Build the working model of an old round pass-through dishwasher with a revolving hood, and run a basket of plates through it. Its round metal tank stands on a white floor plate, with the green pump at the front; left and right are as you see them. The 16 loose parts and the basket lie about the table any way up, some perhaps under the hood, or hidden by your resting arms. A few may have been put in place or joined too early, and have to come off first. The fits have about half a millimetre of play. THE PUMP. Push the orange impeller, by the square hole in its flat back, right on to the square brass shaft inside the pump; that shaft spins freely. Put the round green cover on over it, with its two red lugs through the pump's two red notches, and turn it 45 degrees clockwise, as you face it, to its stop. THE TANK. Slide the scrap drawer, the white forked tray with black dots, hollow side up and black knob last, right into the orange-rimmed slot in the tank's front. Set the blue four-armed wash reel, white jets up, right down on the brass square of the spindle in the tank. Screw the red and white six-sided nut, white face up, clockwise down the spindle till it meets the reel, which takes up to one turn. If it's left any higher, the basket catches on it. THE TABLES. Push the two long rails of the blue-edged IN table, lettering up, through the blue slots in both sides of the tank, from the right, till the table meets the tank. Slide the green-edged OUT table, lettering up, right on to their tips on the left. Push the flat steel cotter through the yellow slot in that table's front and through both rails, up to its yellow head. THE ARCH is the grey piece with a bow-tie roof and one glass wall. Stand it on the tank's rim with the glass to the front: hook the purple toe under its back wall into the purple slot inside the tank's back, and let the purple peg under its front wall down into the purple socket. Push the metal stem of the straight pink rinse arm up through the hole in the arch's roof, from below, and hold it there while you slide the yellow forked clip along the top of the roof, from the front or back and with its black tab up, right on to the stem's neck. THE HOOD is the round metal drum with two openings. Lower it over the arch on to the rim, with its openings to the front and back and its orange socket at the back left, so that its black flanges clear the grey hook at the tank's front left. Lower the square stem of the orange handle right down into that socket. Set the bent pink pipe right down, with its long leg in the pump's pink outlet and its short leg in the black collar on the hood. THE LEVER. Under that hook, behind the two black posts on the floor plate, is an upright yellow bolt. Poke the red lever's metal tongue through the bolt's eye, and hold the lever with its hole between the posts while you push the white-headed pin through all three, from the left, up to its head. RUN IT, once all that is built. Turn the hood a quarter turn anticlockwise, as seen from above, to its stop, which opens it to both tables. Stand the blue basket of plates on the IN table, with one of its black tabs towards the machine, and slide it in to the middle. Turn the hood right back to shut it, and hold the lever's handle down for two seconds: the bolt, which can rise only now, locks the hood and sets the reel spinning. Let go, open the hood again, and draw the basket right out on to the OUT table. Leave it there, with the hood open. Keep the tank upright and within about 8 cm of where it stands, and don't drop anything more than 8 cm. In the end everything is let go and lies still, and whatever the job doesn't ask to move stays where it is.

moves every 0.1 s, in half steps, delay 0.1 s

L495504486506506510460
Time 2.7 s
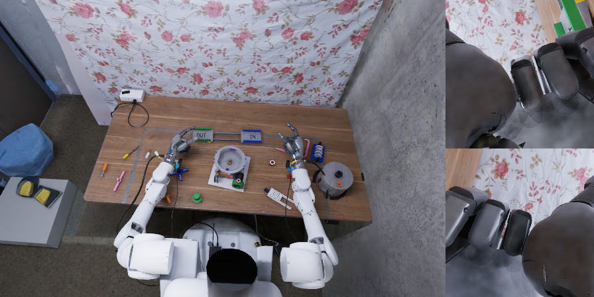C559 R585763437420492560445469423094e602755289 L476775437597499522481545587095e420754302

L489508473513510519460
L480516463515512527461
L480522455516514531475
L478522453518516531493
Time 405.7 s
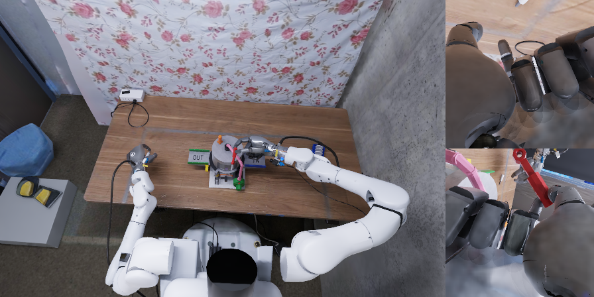C559 R523732391410517461525446420012e631679312 L417788418518590541420489559025e420757274

L486528503507464488500
L488528503507466488500
L496520502504480492500
L494516502502484492500
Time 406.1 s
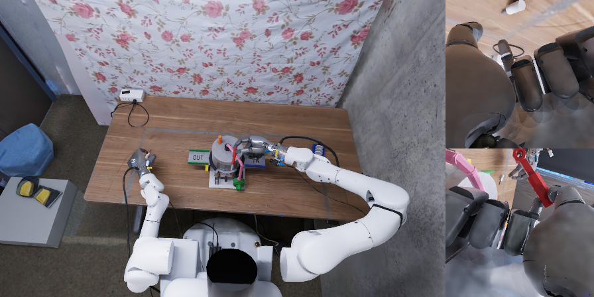C559 R523732391410517461525446420012e631679312 L414793419514586548408493539025e433763277

L488514501504480494500
L490516500504480494500
L494512500502486494500
L492510502502486494500
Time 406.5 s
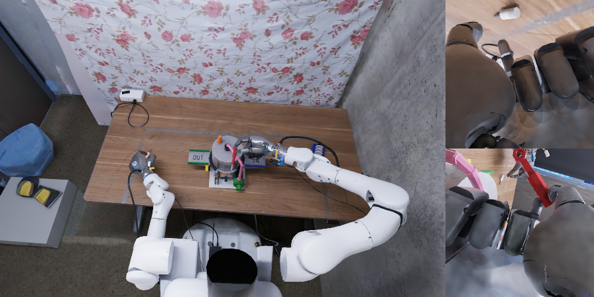C559 R523732391410517461525446420012e631679312 L413796419512585552404496528025e440765280

L488510501504484494500
L492514500504484494500
L492512498502488496500
L496506500500494498500
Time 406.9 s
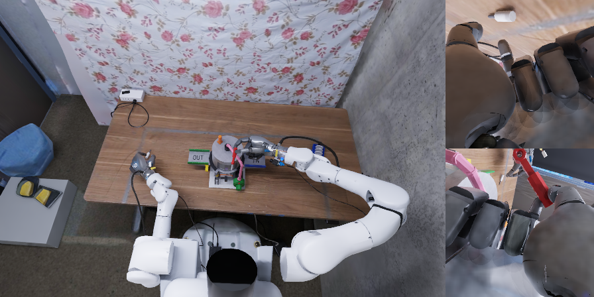C559 R523732391410517461525446420012e631679312 L411798419510583555402499518025e445765282

L496502500
hold
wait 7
L506490498498510504500
L512482497496522508500
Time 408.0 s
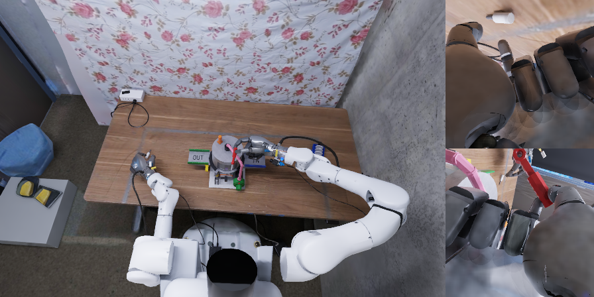C559 R523732391410517461525446420012e631679312 L411798419509583555401500516025e447765283

L516474497494532510500
L520474495493536512500
L518472495495536514500
L520474495495536514500
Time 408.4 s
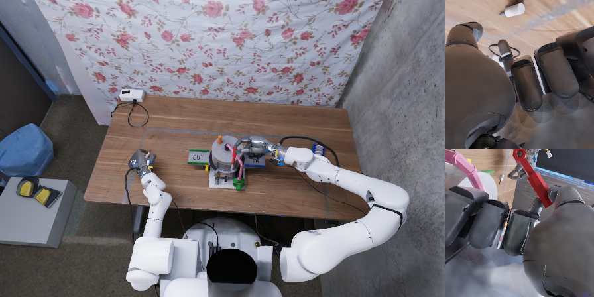C559 R523732391410517461525446420012e631679312 L414793419515586549408494538025e433763278

L518474493493534512500
L518472495493534512500
L518470495493536514500
L516472495493536514500
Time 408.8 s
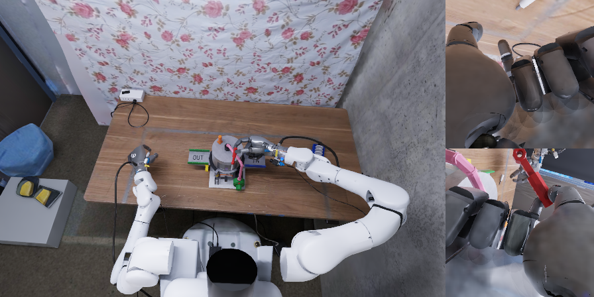C559 R523732391410517461525446420012e631679312 L419788419519590540421489561025e420757275

L514472495495536512500
L514472495495534512500
L512474495493534514500
L514474495493534514500
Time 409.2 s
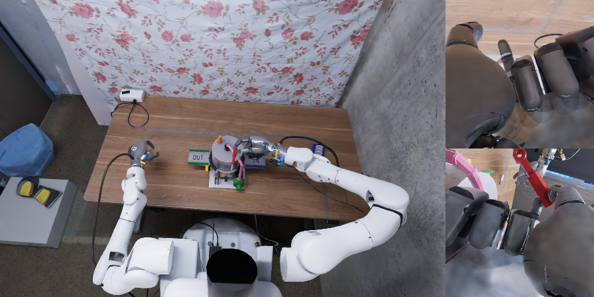C559 R523732391410517461525446420012e631679312 L423782418520593531440486579025e408750275

L512472497493534514500
L512474497493534512500
L512470499495534512500
L512468501495534514500
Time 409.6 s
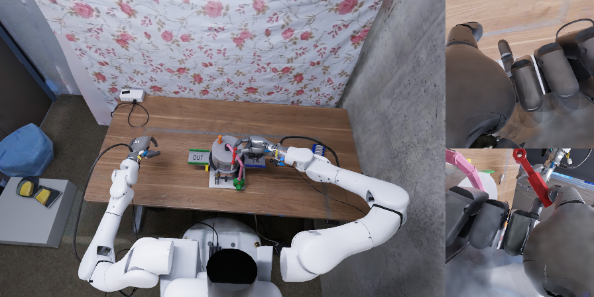C559 R523732391410517461525446420012e631679312 L427777417519596521464487592025e399741279

L510472502495532512500e466452536
L510474504496528510500
L504488502496514506500
hold
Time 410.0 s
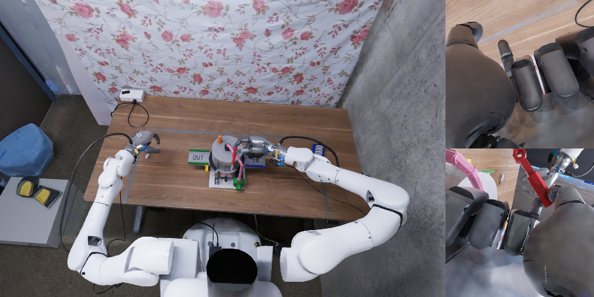C559 R523732391410517461525446420012e631679312 L429771418515598515484488598025e394733285

L502504498
L502504498
hold
hold
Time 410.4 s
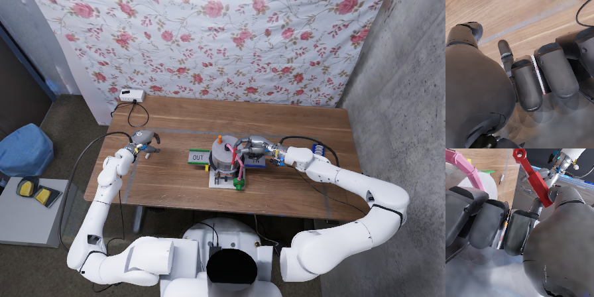C559 R523732391410517461525446420012e631679312 L429771418515598514485488598025e394733285

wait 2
L494508500502490498500
L488518501504478494500
L488528495505470488500
L488532495505468488500
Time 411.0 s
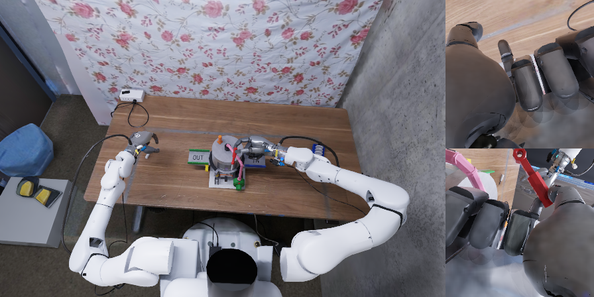C559 R523732391410517461525446420012e631679312 L427773419516597518474487596025e396736283

L488534495505466488500
L490532494507466486500
L492534494505466486500
L490534494505466488500
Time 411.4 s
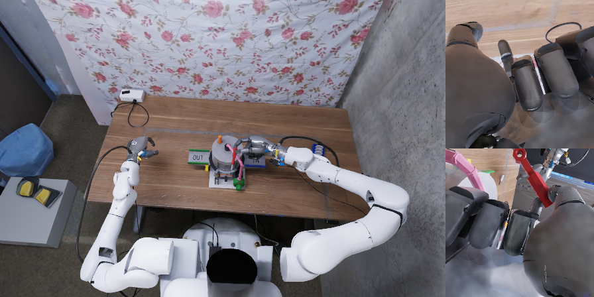C559 R523732391410517461525446420012e631679312 L423779419518594527449485585025e403744277

L492530496507468488500
L492530496505468486500
L490530498505466486500
L490526502507466488500
